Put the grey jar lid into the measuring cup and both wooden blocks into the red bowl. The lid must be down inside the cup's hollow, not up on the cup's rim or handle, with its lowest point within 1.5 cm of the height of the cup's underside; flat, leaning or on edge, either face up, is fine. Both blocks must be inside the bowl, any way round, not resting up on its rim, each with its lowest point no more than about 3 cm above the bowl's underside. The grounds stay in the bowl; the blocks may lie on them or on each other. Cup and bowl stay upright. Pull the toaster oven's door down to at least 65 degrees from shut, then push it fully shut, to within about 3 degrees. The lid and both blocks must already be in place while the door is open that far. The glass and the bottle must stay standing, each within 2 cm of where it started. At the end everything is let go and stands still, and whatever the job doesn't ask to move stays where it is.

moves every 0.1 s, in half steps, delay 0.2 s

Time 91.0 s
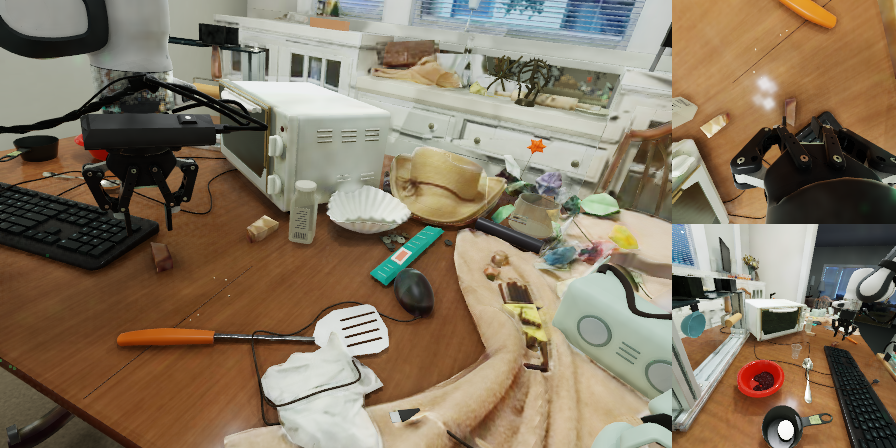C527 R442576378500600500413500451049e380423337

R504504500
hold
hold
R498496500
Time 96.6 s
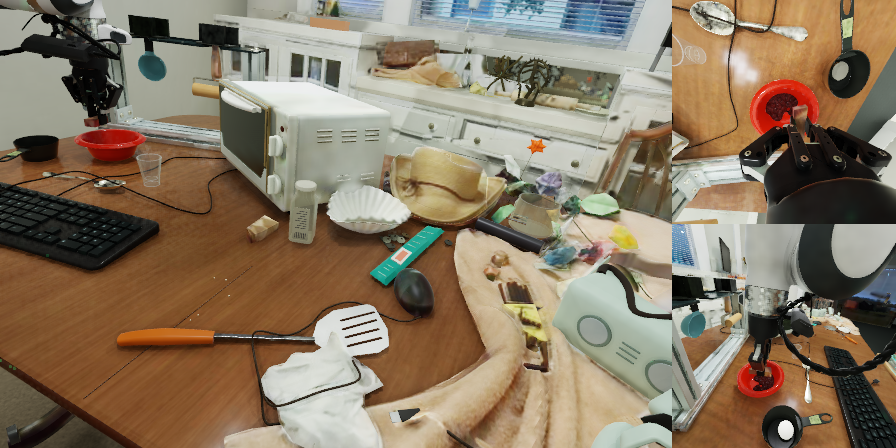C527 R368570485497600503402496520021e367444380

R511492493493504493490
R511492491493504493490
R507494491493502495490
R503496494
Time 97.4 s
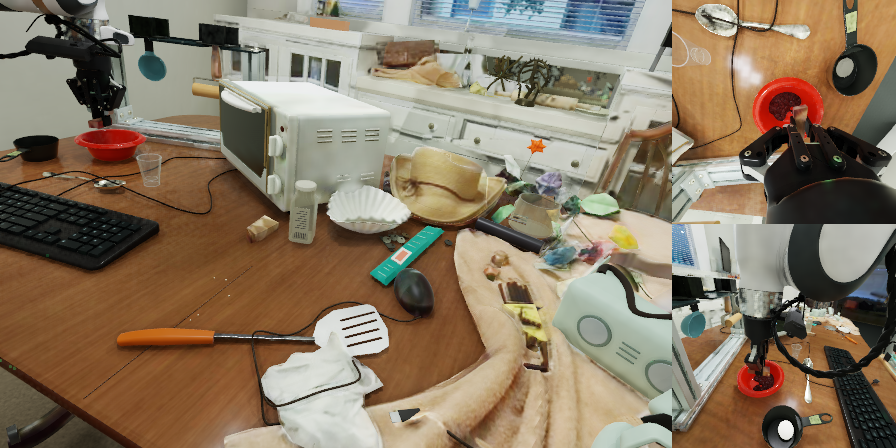C527 R370570485500600500402500522021e367446381

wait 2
R500520498
R500542498
R500562498
R500576500
R501570506
R499558510
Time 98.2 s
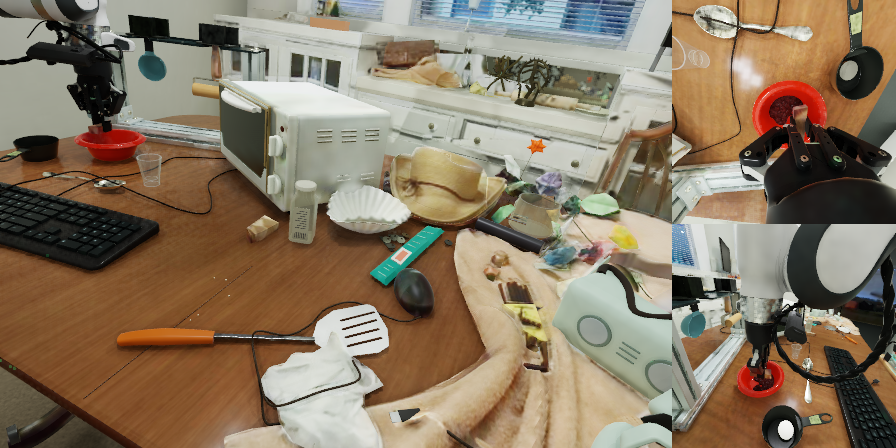C527 R370576483500600497402500522021e367448383

R499538514506500499490
R500522516506500499490
R500512518508500499514
R500508518508502499511
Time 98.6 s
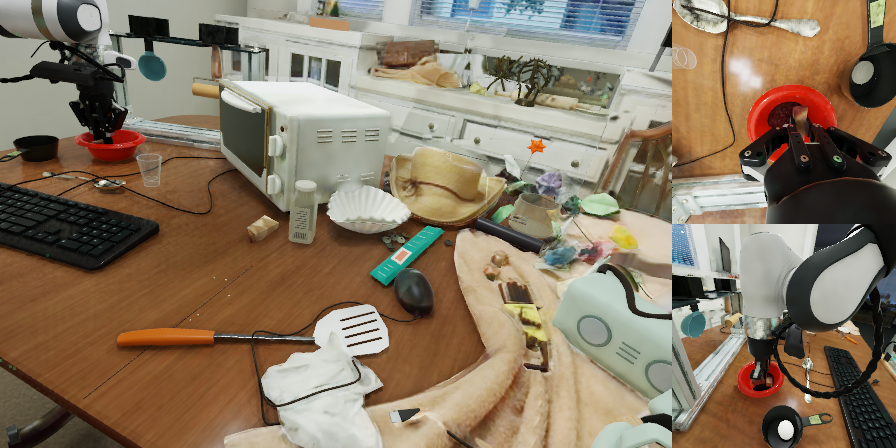C527 R370582482500600497402500521021e368451385

R500506516506502499511
R499506514506502499505
R499496514
R499484514
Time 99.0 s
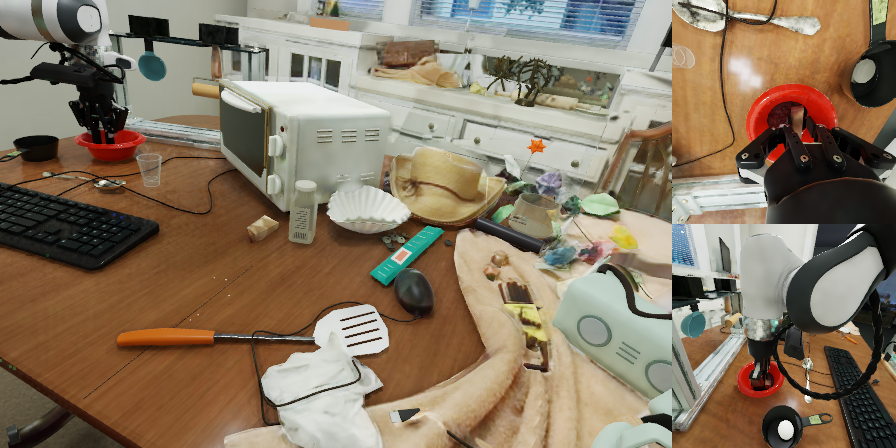C527 R370582483500600497402500522032e367451385

R501450512
R501416508
R530396481508502499500
R557386450512504497500
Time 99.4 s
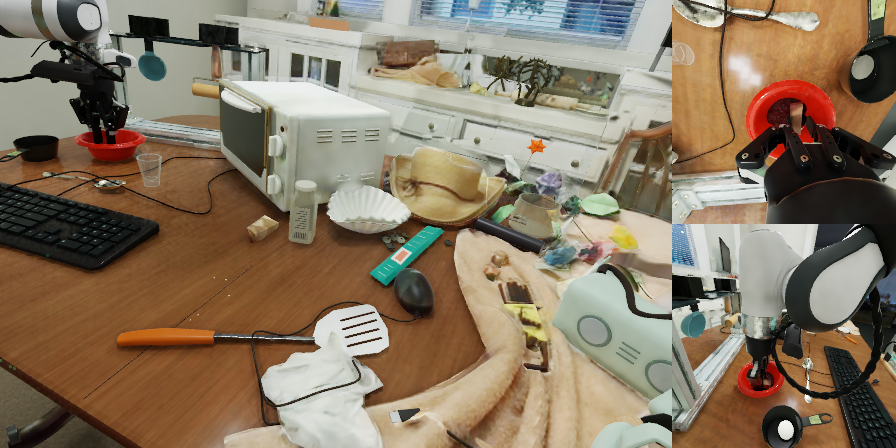C527 R370579485500600500402500522032e367449383

R598416410516506496500
R625450379518506496500
R639478362520504496505
R638492356520502496505
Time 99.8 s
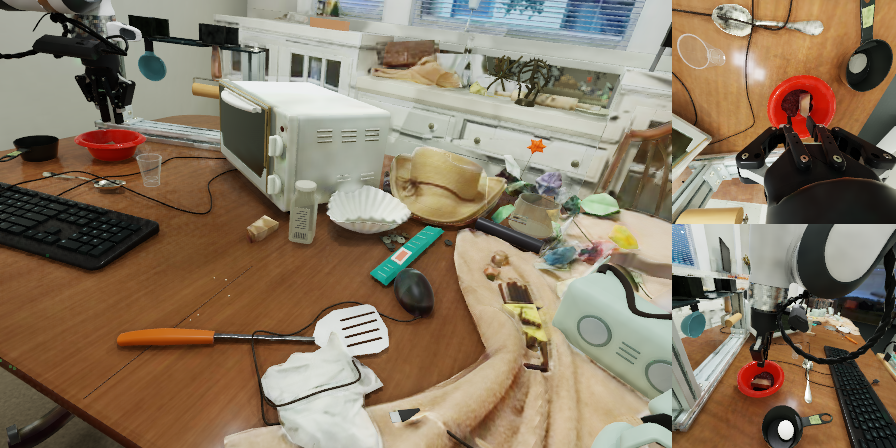C527 R382566481503600507403502526032e369441375

R635494358520502496505
R629490363522502496500
R626486367522502496500
R628484369524502496500
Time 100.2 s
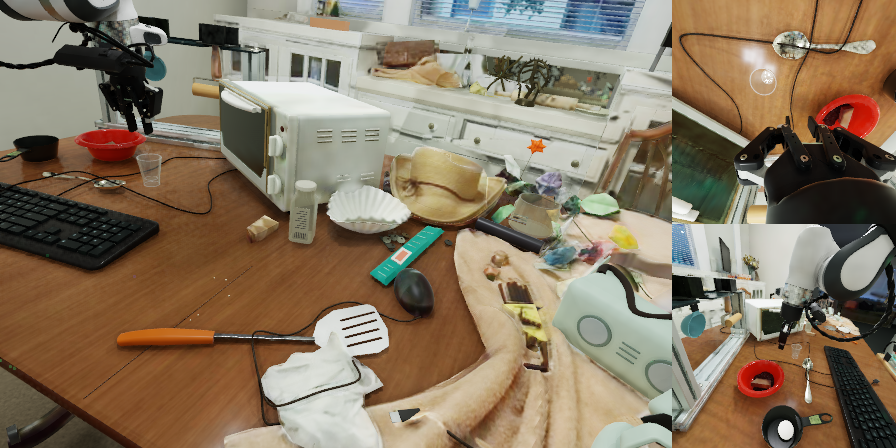C527 R406567463507599515404502529038e375433364

R628484371524504496500
R628484373522504494500
R628484375521502492505
R629484379521502492505
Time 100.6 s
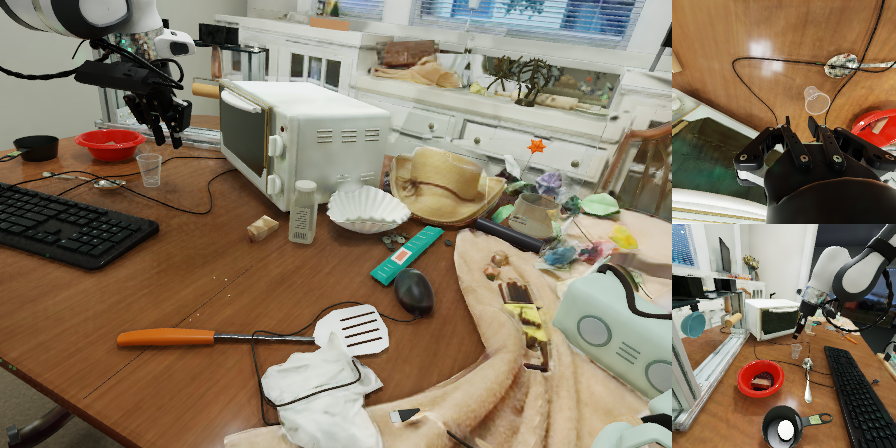C527 R428566445509596525406501533038e381429355

R631486381521502490505
R635486380521502490500
R637492382519504488500
R639500386519504490500
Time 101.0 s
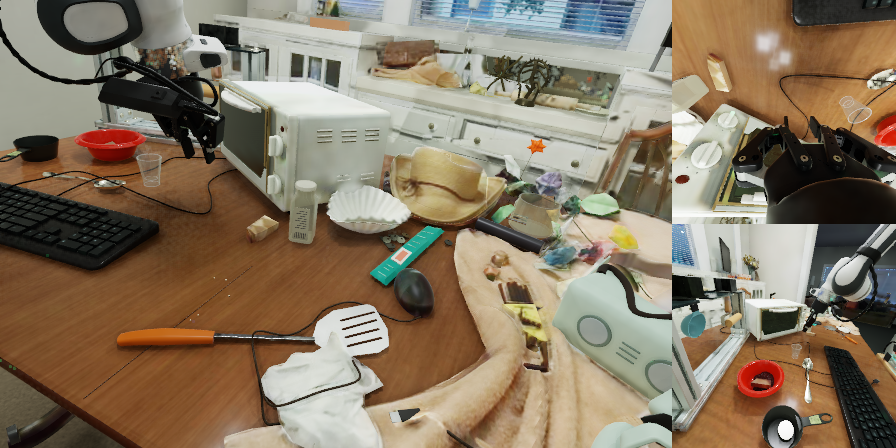C527 R449565428512593534407499536044e389428345

R634526394521504490500
R629546407523504490500
R599566442519504492500
R570578473514502495500
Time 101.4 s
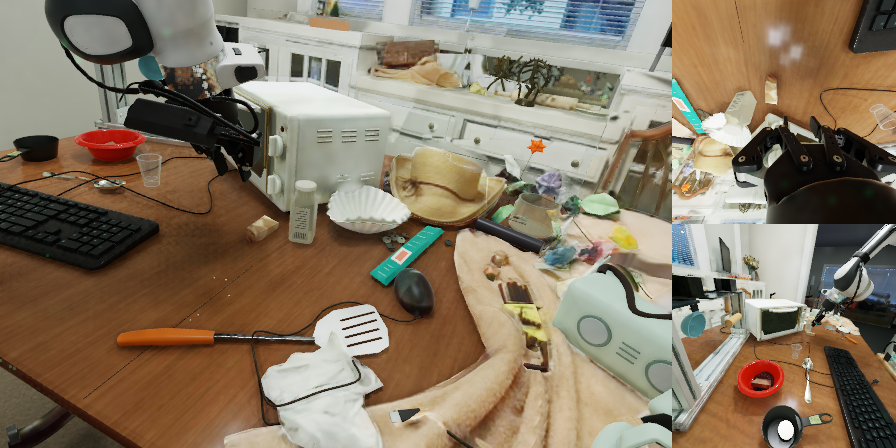C527 R468566409517590541408500538044e401431332

R536558502510500495500
R518530516508498495500
R513508513503498494500
R513494507501498494500
